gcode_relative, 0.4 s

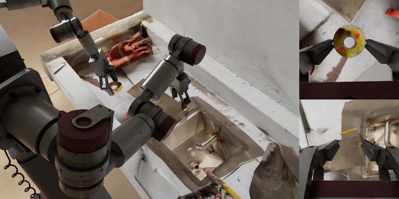R 530 -194 53, 16 2 -99, -10 -99 -3, 57. L 356 68 32, 22 -21 -95, -69 -72 0, 76. Camera -30 -725 957, 39 52 -76, 80 -60 0

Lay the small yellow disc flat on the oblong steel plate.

T1 G91 G1 X-3.6 Y-0.5 Z0.3 A0.0 B0.7 C-0.8 S55.8
T2 G91 G1 X3.4 Y-2.2 Z3.5 A0.0 B0.0 C0.0 S68.7
